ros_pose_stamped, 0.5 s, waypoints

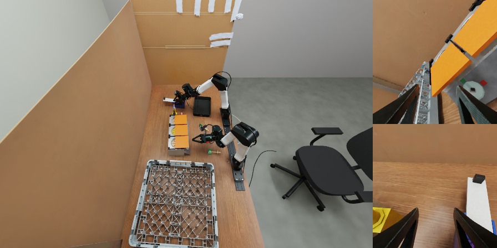R 493 -363 126, 86 11 -50, 11 -99 -2, 50. L 321 72 147, 99 5 -14, -9 -57 -81, 52. Camera 379 622 1060, 0 -61 -79, -100 0 0
right_pose: {position: {x: 0.4931, y: -0.3629, z: 0.1264}, orientation: {x: -0.864, y: -0.044, z: -0.501, w: 0.037}}
right_gripper: {position: 0.0497}
left_pose: {position: {x: 0.3207, y: 0.0716, z: 0.1474}, orientation: {x: -0.677, y: 0.334, z: -0.574, w: 0.318}}
left_gripper: {position: 0.0524}

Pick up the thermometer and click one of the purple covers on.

right_pose: {position: {x: 0.4368, y: -0.2956, z: 0.1351}, orientation: {x: -0.800, y: -0.133, z: -0.578, w: 0.091}}
right_gripper: {position: 0.0500}
left_pose: {position: {x: 0.3304, y: 0.0718, z: 0.1223}, orientation: {x: -0.651, y: 0.381, z: -0.559, w: 0.345}}
left_gripper: {position: 0.0522}
